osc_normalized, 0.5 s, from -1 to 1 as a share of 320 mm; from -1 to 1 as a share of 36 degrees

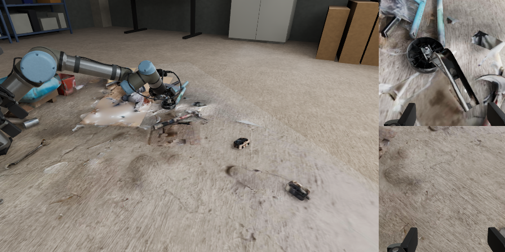R 378 -366 424, 48 0 -88, 3 -100 2, 88. L 916 317 131, 45 45 -77, 81 -58 13, 87. Camera 561 -932 688, 33 80 -50, 93 -38 0

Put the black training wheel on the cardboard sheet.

[0.000, 0.000, 0.000, 0.000, 0.000, 0.000, -1.00, 0.027, 0.081, 0.024, -0.086, 0.045, 0.219, -1.00]
